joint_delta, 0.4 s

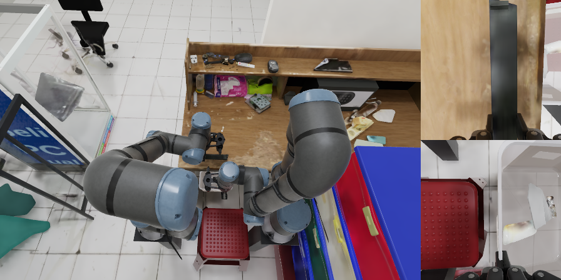R joints -4 -98 -159 -12 84 -4, 176 -34 -53, 10 1 -100, 100 0 10, 3. L joints -101 -86 -141 -42 90 78, 313 74 48, 3 0 -100, -100 -1 -3, 27. Camera -191 44 1034, 52 -1 -86, 2 -100 2

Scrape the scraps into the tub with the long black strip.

R500500500500500500497 L496401610478507173473
